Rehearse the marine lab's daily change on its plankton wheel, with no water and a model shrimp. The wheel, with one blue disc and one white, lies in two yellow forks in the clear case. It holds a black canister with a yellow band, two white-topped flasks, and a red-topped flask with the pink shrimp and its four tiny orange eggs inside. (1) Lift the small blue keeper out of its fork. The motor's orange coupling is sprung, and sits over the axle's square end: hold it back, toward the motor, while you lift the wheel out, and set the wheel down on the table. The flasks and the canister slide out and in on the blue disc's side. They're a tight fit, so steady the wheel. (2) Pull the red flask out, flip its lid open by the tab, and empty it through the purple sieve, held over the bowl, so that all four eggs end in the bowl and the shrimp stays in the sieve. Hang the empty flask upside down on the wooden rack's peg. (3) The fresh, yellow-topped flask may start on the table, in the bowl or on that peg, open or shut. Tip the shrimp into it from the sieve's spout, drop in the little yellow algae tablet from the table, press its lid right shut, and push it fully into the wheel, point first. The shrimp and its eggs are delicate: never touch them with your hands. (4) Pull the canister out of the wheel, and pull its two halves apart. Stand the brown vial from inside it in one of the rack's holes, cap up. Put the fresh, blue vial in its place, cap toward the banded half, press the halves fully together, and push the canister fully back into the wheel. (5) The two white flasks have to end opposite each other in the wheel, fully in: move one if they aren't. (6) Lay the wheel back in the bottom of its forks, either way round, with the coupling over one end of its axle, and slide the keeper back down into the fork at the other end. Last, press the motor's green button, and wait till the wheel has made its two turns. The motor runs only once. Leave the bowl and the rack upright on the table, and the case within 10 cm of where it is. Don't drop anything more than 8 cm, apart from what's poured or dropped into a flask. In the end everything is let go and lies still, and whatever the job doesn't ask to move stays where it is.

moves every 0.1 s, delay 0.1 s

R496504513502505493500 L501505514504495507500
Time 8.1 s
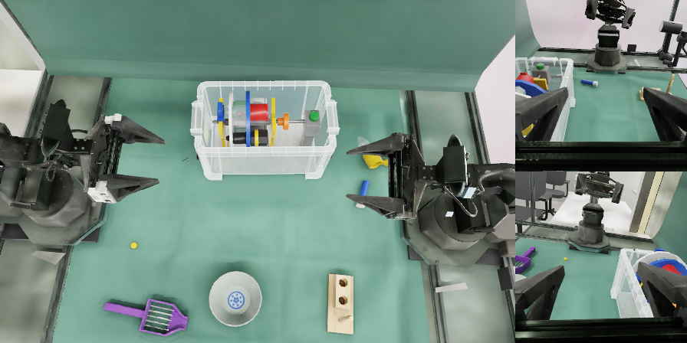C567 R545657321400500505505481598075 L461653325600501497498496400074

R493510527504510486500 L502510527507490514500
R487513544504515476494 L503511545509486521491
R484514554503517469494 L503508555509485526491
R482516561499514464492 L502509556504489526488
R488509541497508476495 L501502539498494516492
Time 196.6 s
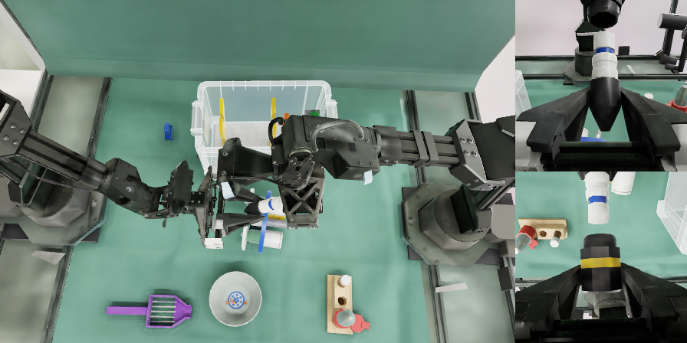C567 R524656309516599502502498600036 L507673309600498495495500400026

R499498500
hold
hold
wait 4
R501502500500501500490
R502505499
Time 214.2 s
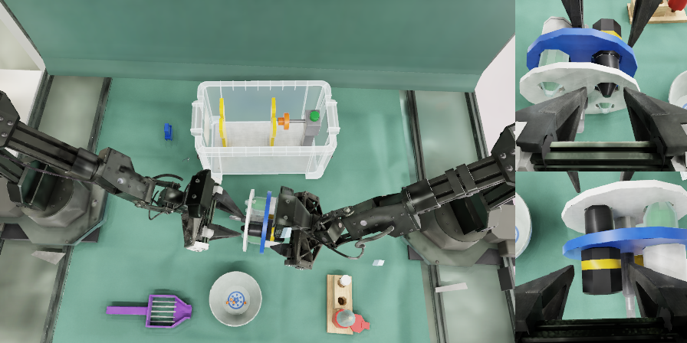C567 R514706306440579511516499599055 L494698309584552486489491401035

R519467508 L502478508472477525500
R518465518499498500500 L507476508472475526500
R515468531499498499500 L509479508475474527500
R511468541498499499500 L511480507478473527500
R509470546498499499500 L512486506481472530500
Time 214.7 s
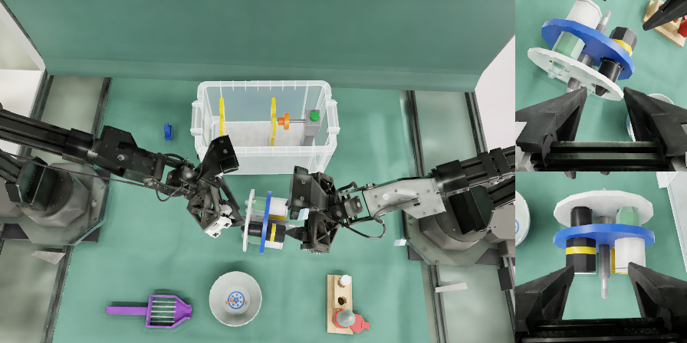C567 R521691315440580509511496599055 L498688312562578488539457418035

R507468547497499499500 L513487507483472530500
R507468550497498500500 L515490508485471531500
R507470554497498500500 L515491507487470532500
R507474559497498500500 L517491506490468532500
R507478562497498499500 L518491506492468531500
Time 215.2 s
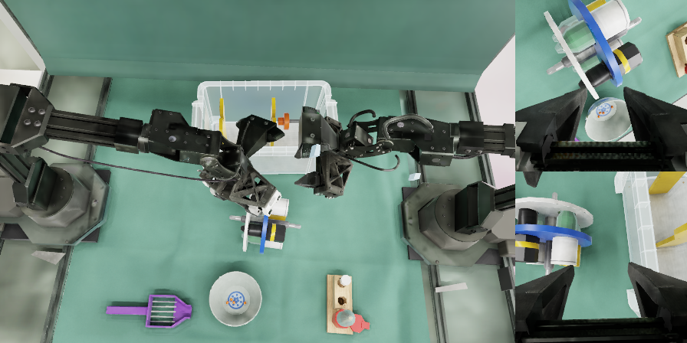C567 R526679339442581505504496600055 L505683314524596490587474459035

R507485562497497499500 L515499503495475525500
R506493561497497499500 L512507504498481519500
R506500555497497499500 L506511501499490510500
R504504549497498499500 L501513498500496505500
R499510534497498500500 L499507499
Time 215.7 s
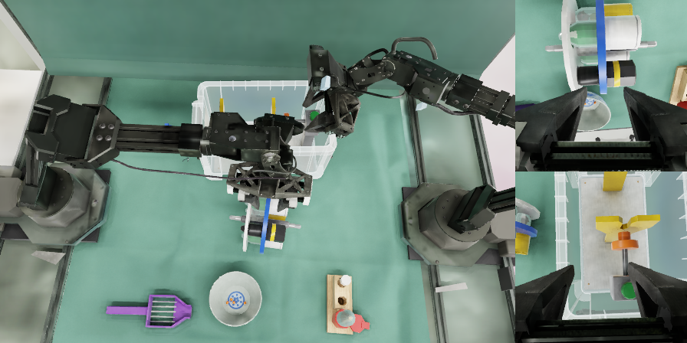C567 R530676366444583501498497600055 L511686315502599490599496484035

R494514523 L498504499
R490515511 L497502500
R488515502 L496502500
R491508499 L496501500
R494504497 L496501500
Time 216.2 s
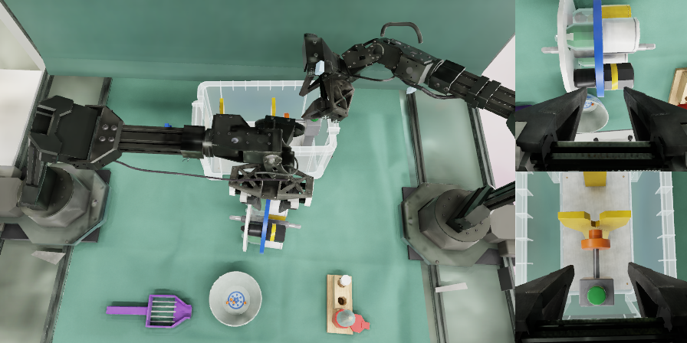C567 R529682373444583500498499600055 L512686315503599490599496485035

R496501495 L497501500
R496500495 L497500499
R496502495 L498500499
R497501495 L498500498
R497501496
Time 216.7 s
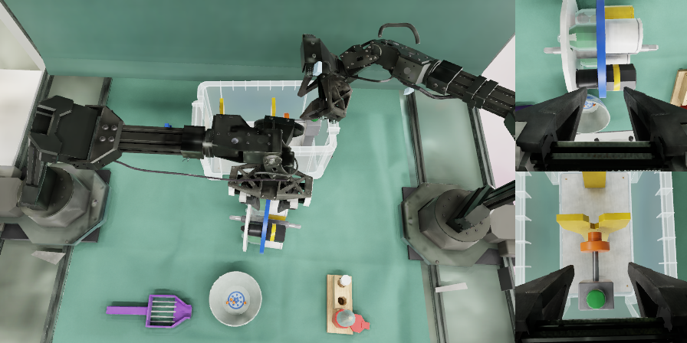C567 R528682372444583499498499600055 L511687315501600490599497485035

R499500498
hold
L500498500
hold
L501498500
L501497500
L501498500
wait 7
L500498500
hold
R496509499 L500512499
R492519497500500501500 L500524498
R488524497 L498531497500499500500
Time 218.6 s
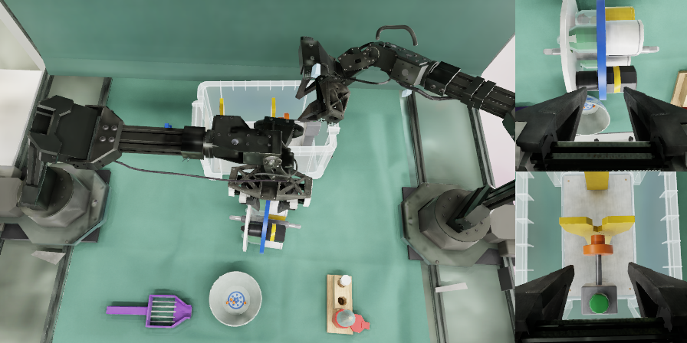C567 R526685371443582499498500600055 L511690315502600491599496486035

R486524497 L497530497
R487520498 L496527497
R489517499 L495524496
R490513500 L496517496
R491512500 L496511497
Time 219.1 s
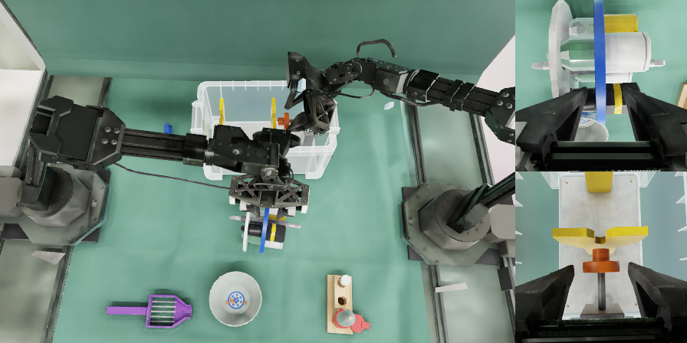C567 R521693371443582499498500600055 L511698314504599491599495486035

R495507499 L496509498
R498503500 L496509498
L496508499500499503466
L496508498500500503466
L496508498500500502479
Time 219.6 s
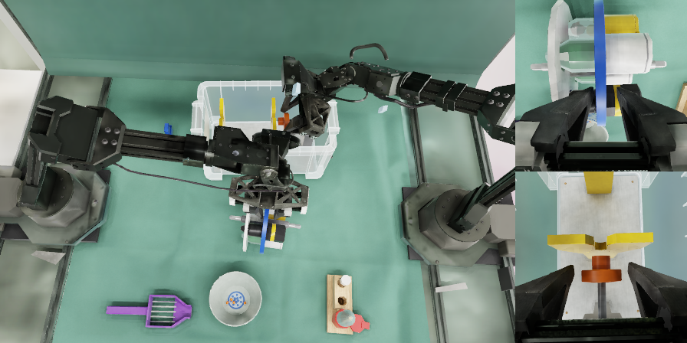C567 R519695371443582499498500600055 L511699314503600491599495487009

L498507499500500502492
L498505499500500502492
L497507499500500502492
R500499500500500500460 L498495499
R500500501500500500460 L498482499
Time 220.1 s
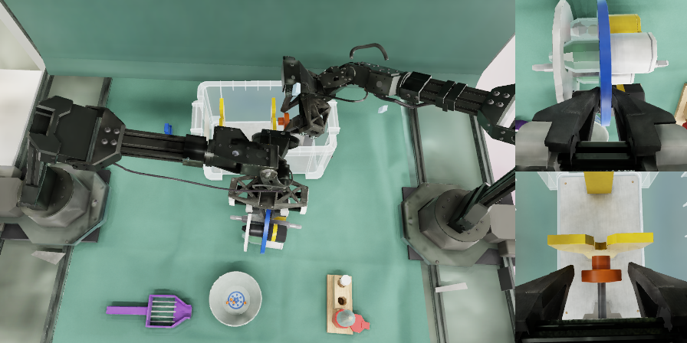C567 R519695371443582499498500600042 L511699314503600491599496487009

R506501501500500500460 L498467502501500502492
R513504501500500500463 L501452506503499499492
R518505501500500500463 L501442512505498498492
R520504501500500499463 L500434516507498497492
R515505500 L498429521509498496492
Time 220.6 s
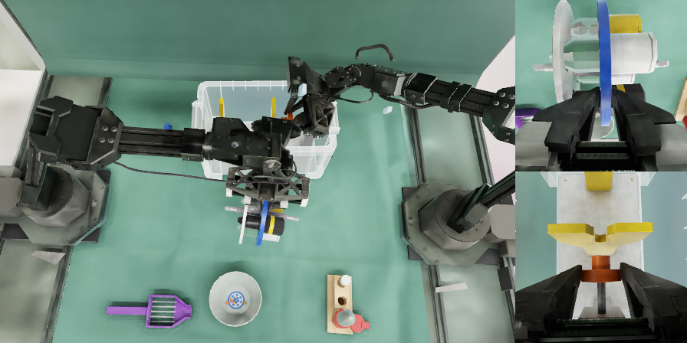C567 R523695371441581499497499600038 L509683317499600496599501487009

R510504501 L496429524511497497492
R507504500 L495433531514496497492
R507503501 L493439536516496498492
R506504501 L491454546520495498492
R507504501 L487467555524494498492
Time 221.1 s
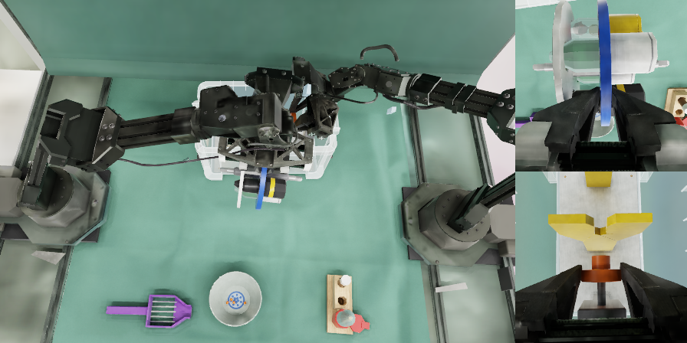C567 R524695371441581499497499600038 L507659329500598517599501490009

R506504500 L486485562527493498493
R506504501 L483493566528493497493
R507504500 L482492564527493497493
R506504501 L483490561526493497492
R506504500 L485490551521494498493
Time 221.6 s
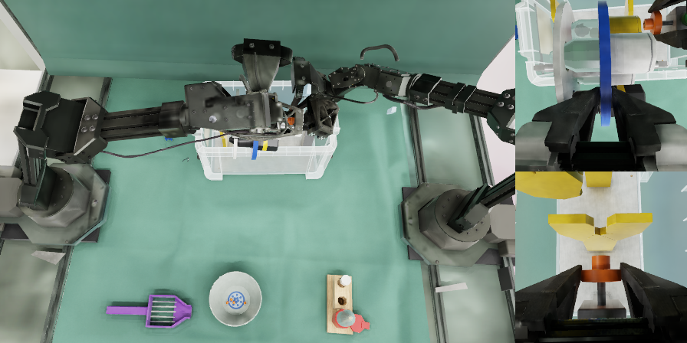C567 R524695371441581499497499600038 L504660350500587549600502497009

R506504501 L487485541517495497492
R506504500 L491490525510497497492
R507504501 L494496514506498497492
R507505500 L495495509504498497492
R506504501 L495490509503498497492
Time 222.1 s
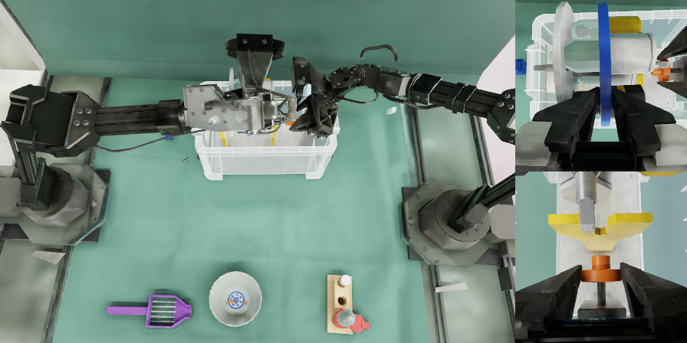C567 R524695371441581499497499600038 L502662360498578562600503501009

R506504500 L495486509503499497492
R506504500 L495485508503499497492
R506504501 L495485508503498497492
R507505500 L495486508503498497492
R507505500 L496488507502498498492
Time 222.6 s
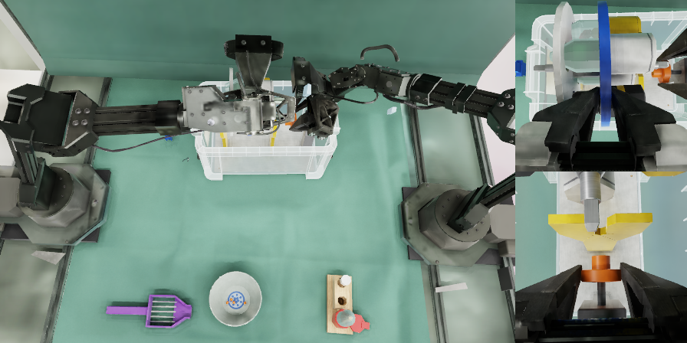C567 R524695371441581499497499600038 L501661361499577563600501501009

R506504501 L498492505
R506504501 L500496503
R506504501 L501496501
R506504500 L501498500
R507505500
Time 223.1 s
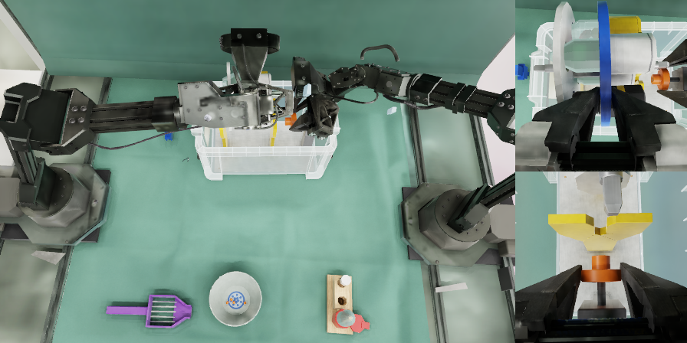C567 R524695371441581499497499600038 L500660362498577564600500502009

R506504500
R506504500
R506504501
R506504501
R506504500
R506504501 L500504498502502499492
R507505500 L500509497504504499492
R507505500 L499514496504504500492
R506504501 L499518495502503501492
R506504501 L499520494
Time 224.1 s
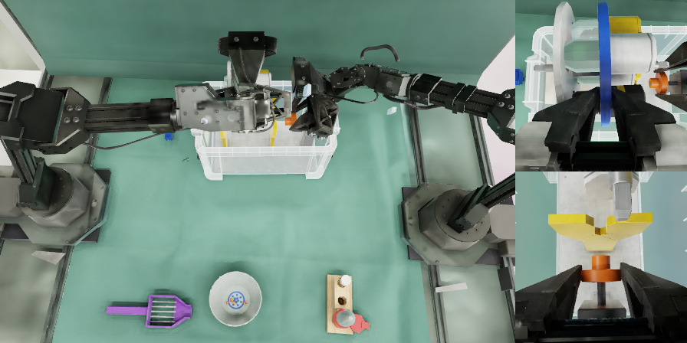C567 R524695371441581499497499600038 L501662363501574567600498500009

R506504501 L500520494
R506504501 L499520495
R506504500 L499520495
R506504501 L499515495
R506504500 L499514495
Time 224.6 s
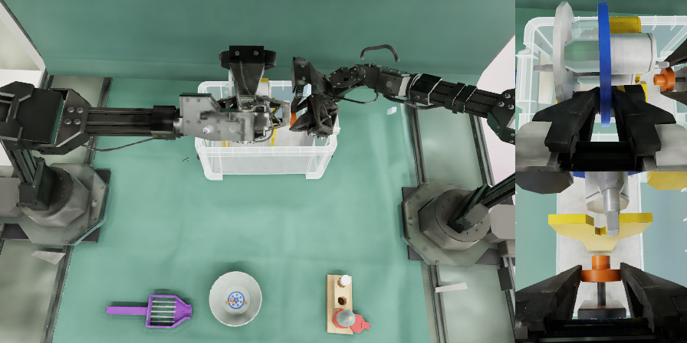C567 R524695371441581499497499600038 L501669363502574567600498500009

R506504501 L499512495
R507505500 L499513495
R507505500 L499512495
R506504500 L499509495
R506504501 L499507495
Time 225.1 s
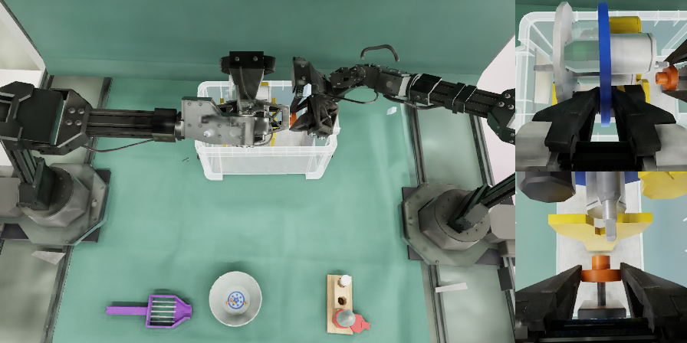C567 R524695371441581499497499600038 L501672363502574567600497500009

R506504501 L498508495
R506504500 L499510495
R506504500 L499511495
R506504500 L499511495
R506504501 L498510496
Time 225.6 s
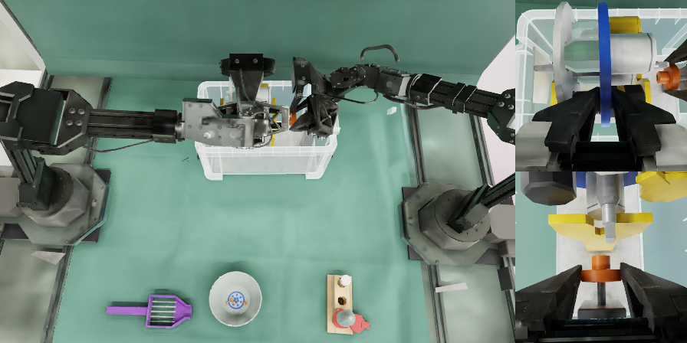C567 R524695371441581499497499600038 L501673363502574567600497500009

R506504501 L499509495
R507504500 L499507495
R506504500 L499507495
R506504500 L499507495
R506504501 L499507495
R507505500 L499504497
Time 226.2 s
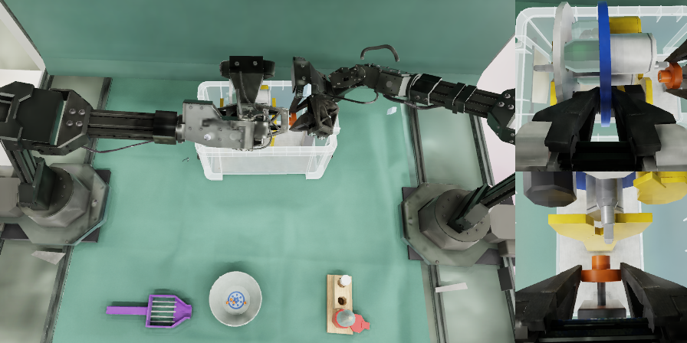C567 R524695371441581499497499600038 L501674363502574567600498500009

R507505500 L500504497
R506504500 L500503499
R506504500 L500502500
R506504501
R506504501
R506504501
R506504500
R506505500
R506504501
R506504501
R506504501
R506504500
R506504500
R506504500 L500504500
R506504501 L500507500
R506504500 L501509500
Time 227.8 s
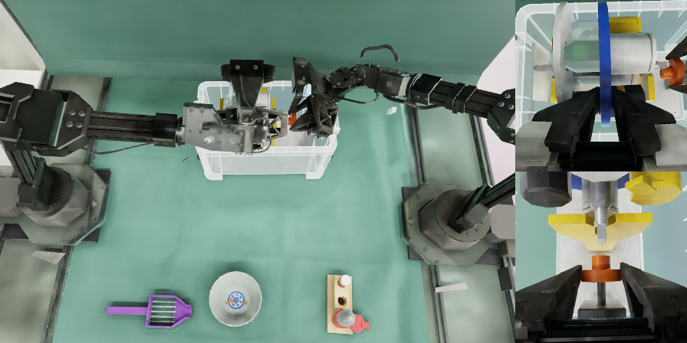C567 R524695371441581499497499600038 L500676362502574567600498499009

R506504500 L500508501
R506504500 L500509501
R506504501 L500509500
R506504501 L500510500
R506504501 L500509500
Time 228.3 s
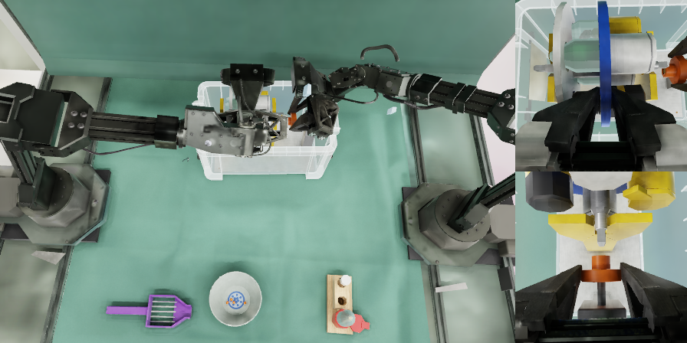C567 R524695371441581499497499600038 L500678362502574567600498499009

R506504500 L500509500
R506505500 L500510500
R507505500 L500511500
R506504500 L500509500
R506504500 L501510500
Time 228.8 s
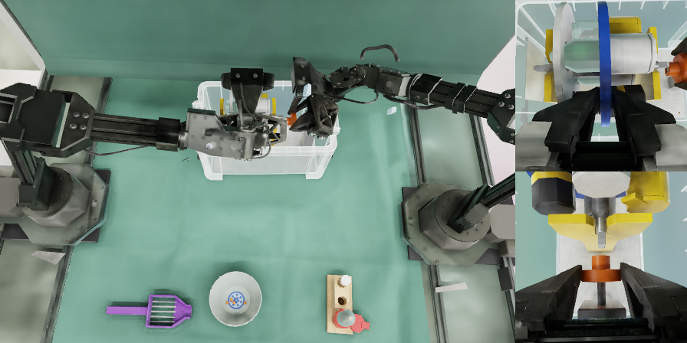C567 R524695371441581499497499600038 L500681362502574567600498499009

R506504500 L500510500
R506504501 L500512499
R507504501 L500508500
R507505500 L499509501
R506504500 L499509500
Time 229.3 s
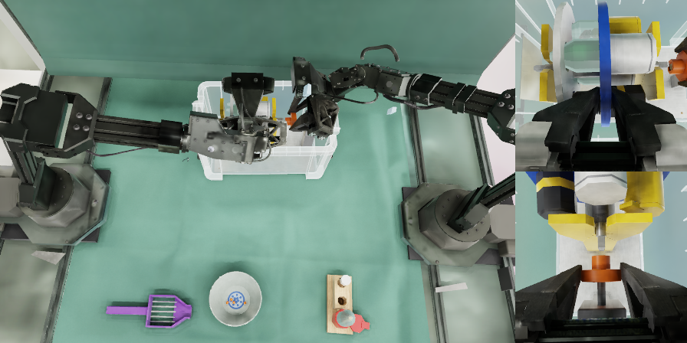C567 R524695371441581499497499600038 L501684362502574567600498499009

R506504500 L500511500
R506504501 L499509500
R506504500 L499507500
R506504500 L499506500
R506504500 L499506500
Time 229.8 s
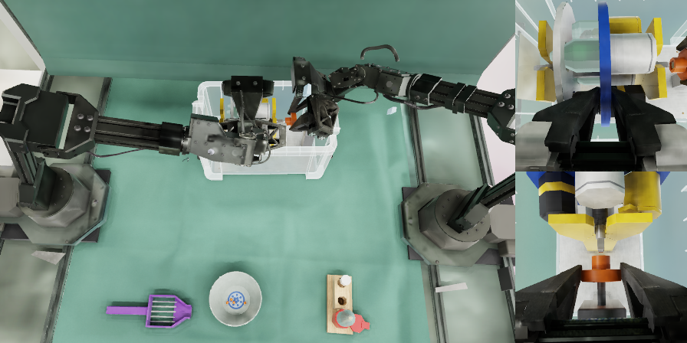C567 R524695371441581499497499600038 L501685362503574567600498499009

R507505500 L499506500
R507505500 L499506500
R506504501 L499506500
R506504501 L499505500
R506504501 L500500500500500500492
R506504501 L500500500
R506504501
R506505500
R501503500
R496502500
R492501499
R491500500
R494501500
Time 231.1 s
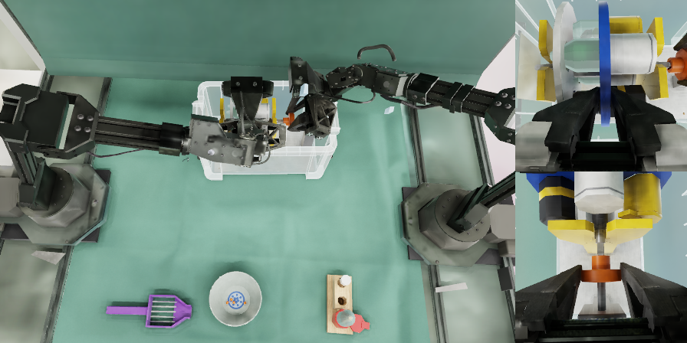C567 R522695371442581499497499600038 L500686362502574568600498499009

R497501500
R499500501499500500519 L500500500500500500523
R500501501500500499519 L500500500500500500523
R500500501500500499517 L500500500500500500517
R499499502
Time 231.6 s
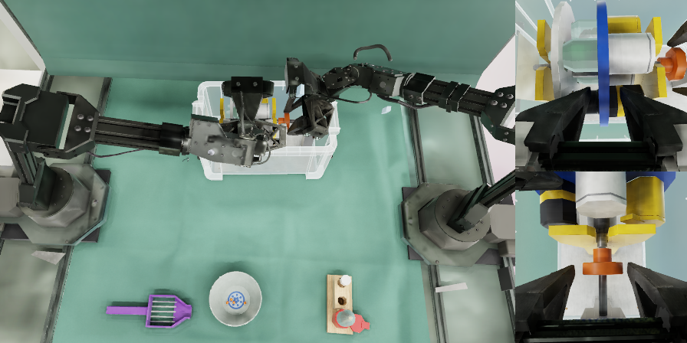C567 R522696371443582499497499600055 L501686362503574568600497498030

hold
R499498501
hold
R507488501 L499490491
R515479502 L499480481
R519470502 L491475482492510507500
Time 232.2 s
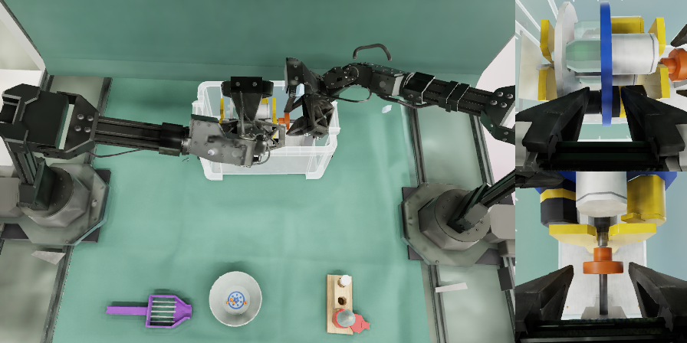C567 R523694370444583497496501600056 L499685361500573568600500500030

R520467504 L485471486484520512500
R515471503 L476473496478526512500
R511476501 L470477506476527512500
R506485501 L467485508476530510505
R503490501 L467489507477531507505
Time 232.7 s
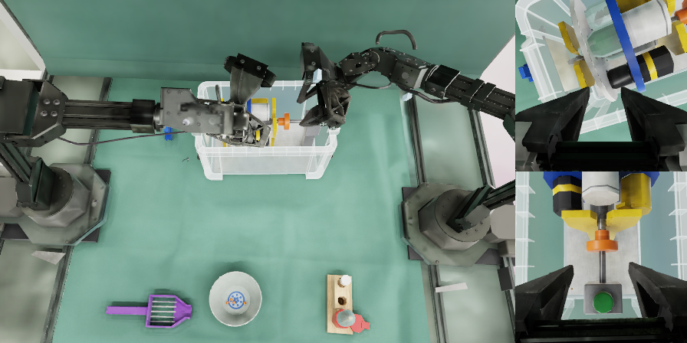C567 R529684370443582498497500600056 L489677358503590543588518457031

R502495501 L468492504478532503500
R502495501 L468494503479532501500
R502496501 L469497503481531497500
R502496501 L469499504482530494500
R501497501 L470502504485528491500
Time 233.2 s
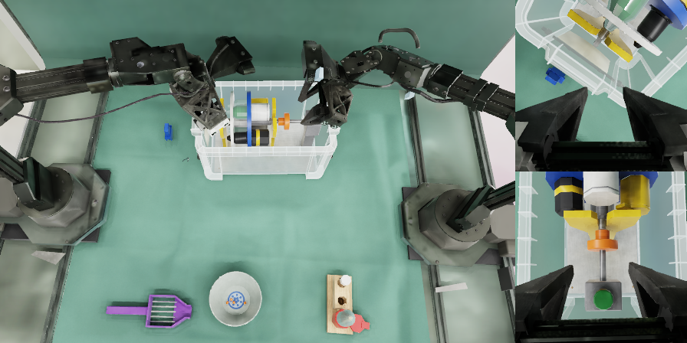C567 R529683371443582498497500600056 L474676362511599509552502415034

R501498501 L470504504486527488500
L471506503488525485506
L471508504489523483506
L471511504491520480505
L472513504493517478500
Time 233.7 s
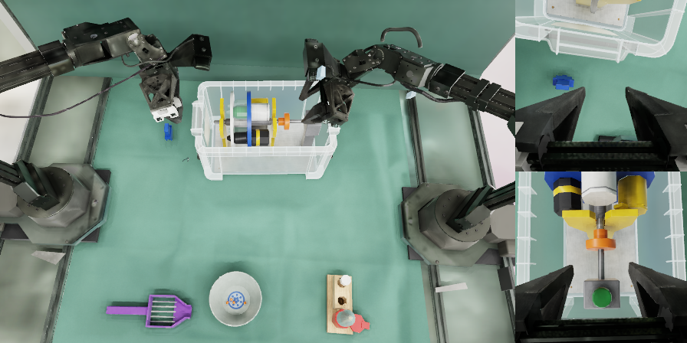C567 R529683371443582499497500600056 L459680365528595484510480403039

L472516505496513476500
L473518506498510476500
L473521506500505475500
L473523507502501475500
L473526508505496475500
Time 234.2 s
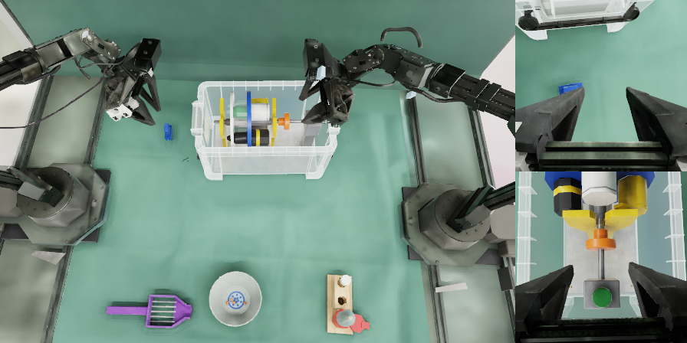C567 R529683371443582499497500600056 L445689369555580475484481403040

L472528508507493475500
L473530509508488478506
L473531510508484480506
L483530508505484485500
L493528508502486488500
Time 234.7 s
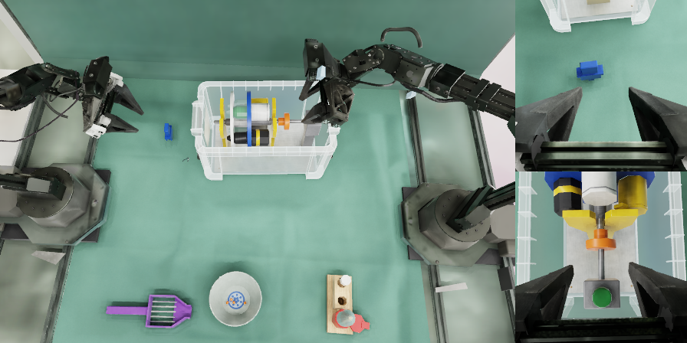C567 R529683371443582499497500600056 L433701373577563492490499400045

L506521504499491493500
L512515503498494496500
L511508501498497497500
L508504499497499498500
L504502499498499498500
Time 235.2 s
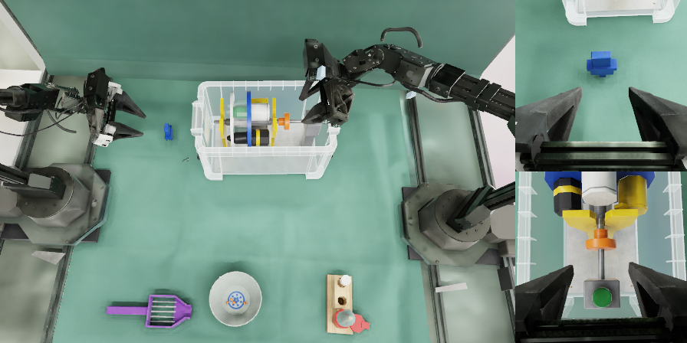C567 R529683371443582499497500600056 L434708374582558501500502400045

L504501499498499498500
L503501500498499498500
L503501499498499498500
L503501498
L502500499
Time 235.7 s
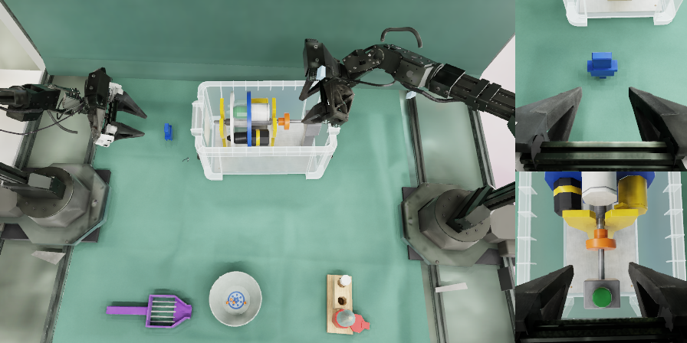C567 R529683371443582499497500600056 L435709375582557501501500400045

hold
hold
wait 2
L508506502
L518510505
L524514505
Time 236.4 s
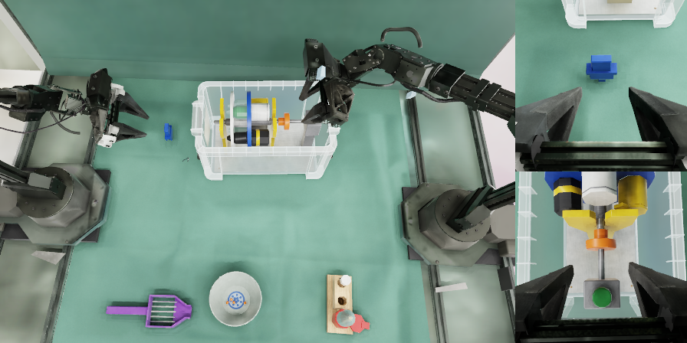C567 R529683371443582499497500600056 L437711374583556500500499400045

L524514507
L521511508
L518509508
L515507508
L513506507
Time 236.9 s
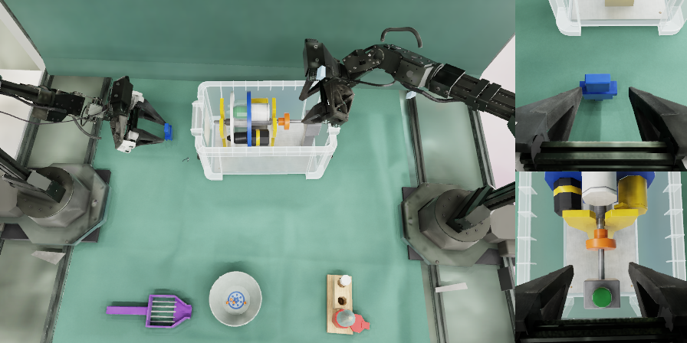C567 R529683371443582499497500600056 L446717374582557499500498400045

L508503507
L504499506
L502497506
L502497506
L502497506
